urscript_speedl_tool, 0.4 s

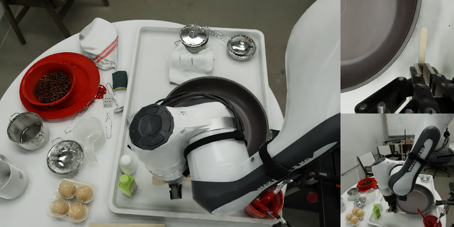R 15 704 176, 14 99 3, 7 2 -100, 11. Camera 785, -1 89 45, 100 1 0

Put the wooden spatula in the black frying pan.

speedl(in_tool([0.083, -0.084, 0.008, -0.01, 0.02, -0.01]), a=5)
rq_move(255)
